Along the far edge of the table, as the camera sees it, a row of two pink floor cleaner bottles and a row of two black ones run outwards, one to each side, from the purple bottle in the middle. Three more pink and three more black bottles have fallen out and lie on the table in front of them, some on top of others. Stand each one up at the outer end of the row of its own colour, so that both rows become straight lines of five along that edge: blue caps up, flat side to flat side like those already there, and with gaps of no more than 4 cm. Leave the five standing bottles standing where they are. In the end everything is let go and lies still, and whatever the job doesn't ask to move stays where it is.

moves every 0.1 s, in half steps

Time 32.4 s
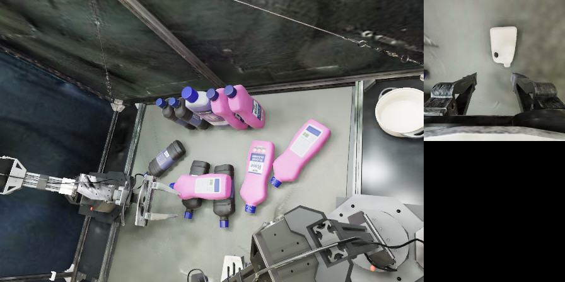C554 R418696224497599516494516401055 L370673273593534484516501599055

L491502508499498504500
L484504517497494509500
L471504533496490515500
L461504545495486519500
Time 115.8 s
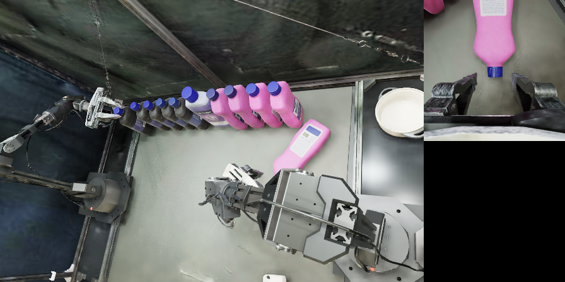C554 R434693288523595523570501429054 L311658356590538480479498402025

R497508496501496496500 L508490525501494494490
R499510496501494496500 L508490523499494494490
R499508496501494496500 L508490525499494494490
R499508496501494496500 L510490525501494494490
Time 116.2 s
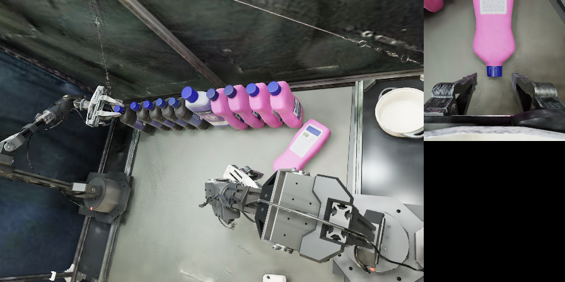C554 R434694287524594524571500429054 L312658358591538481480498402025

R499508494501496496500 L510490525501492494490
R497506496 L510488523501494494490
R498504498 L509488519501496494490
L508488515501496494490
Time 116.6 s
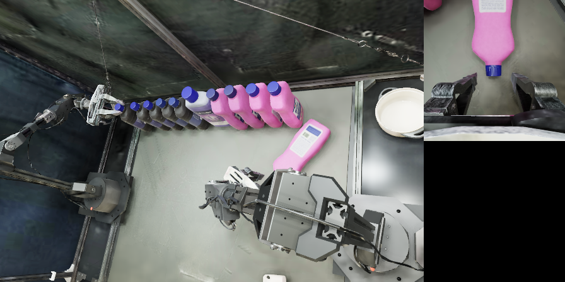C554 R434694287525594524571499429054 L312658360591537483482498402025

L508488513501496494490
L508488513501498494490
L508488511
L506492509
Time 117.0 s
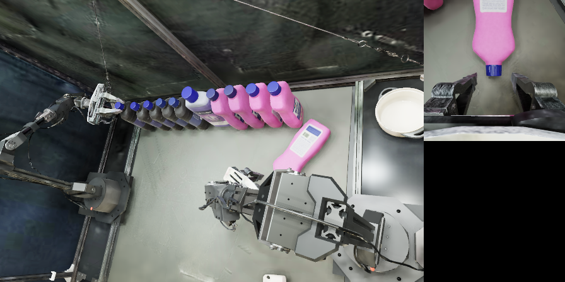C554 R434694287525594524572499430054 L313657361592536483483498401025

L503494504
L503496504
hold
hold
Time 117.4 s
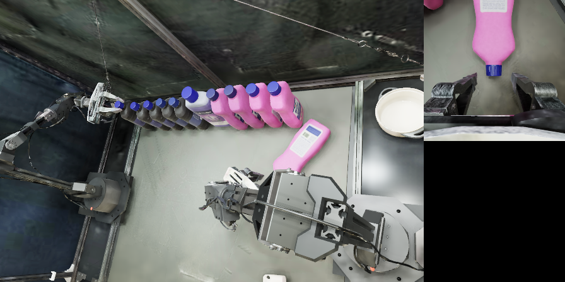C554 R434695287525594525572499430054 L313657361592535484483499401025

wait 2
R502508502 L500504498499498496490
R505516503 L499506496499498492490
R505518503 L499506496498498490490
R509518505 L499508494496500490490
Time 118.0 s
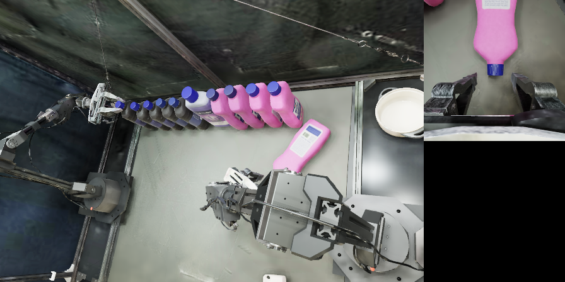C554 R434696287524594525573499431054 L314657361594531484483499401025

R511518506 L497510496497498492490
R511518506 L497510496497498494490
R511516506 L495510497
R509514507 L495508495499498496490
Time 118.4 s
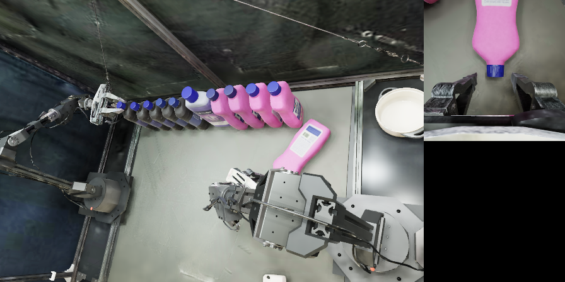C554 R434699287524594525573499432054 L314658361594528483483499401025

R511514506 L493510497
R511514506 L495508497
R511514506 L495508497499498496490
R511514506 L495508497
